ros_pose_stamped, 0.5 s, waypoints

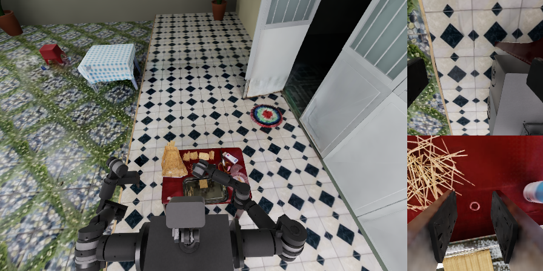R 515 -72 34, 30 -3 -95, -10 -100 0, 28. L 372 412 127, -3 -1 -100, 4 -100 1, 86. Camera -92 -48 1234, 62 -2 -79, -3 -100 0
right_pose: {position: {x: 0.5150, y: -0.0716, z: 0.0342}, orientation: {x: 0.987, y: -0.049, z: 0.152, w: 0.009}}
right_gripper: {position: 0.0281}
left_pose: {position: {x: 0.3721, y: 0.4119, z: 0.1271}, orientation: {x: 1.000, y: 0.017, z: -0.014, w: 0.004}}
left_gripper: {position: 0.0860}

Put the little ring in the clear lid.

right_pose: {position: {x: 0.5178, y: -0.0733, z: 0.0147}, orientation: {x: 0.987, y: -0.050, z: 0.152, w: 0.009}}
right_gripper: {position: 0.0235}
left_pose: {position: {x: 0.3723, y: 0.4118, z: 0.1271}, orientation: {x: 1.000, y: 0.018, z: -0.015, w: 0.003}}
